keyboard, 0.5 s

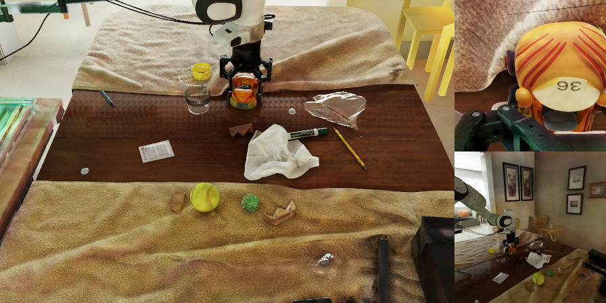R 50 798 1175, 0 100 0, 99 0 -15, 77. Camera 834, 0 66 75, 100 0 0

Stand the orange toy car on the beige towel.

> d1 r32 w18 q3 x43
